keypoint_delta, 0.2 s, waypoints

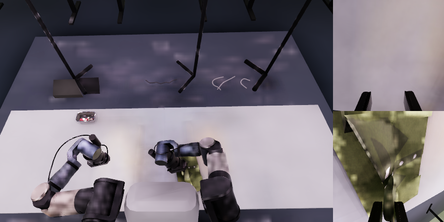R 81 1266 346, 48 86 -17, 88 -48 7, 12. L -404 1196 373, 0 100 0, 98 0 22, 39. Camera 1336, -1 85 53, 100 1 0

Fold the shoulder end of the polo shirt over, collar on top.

R500500500511495501491506499 L500500500504500501496500499
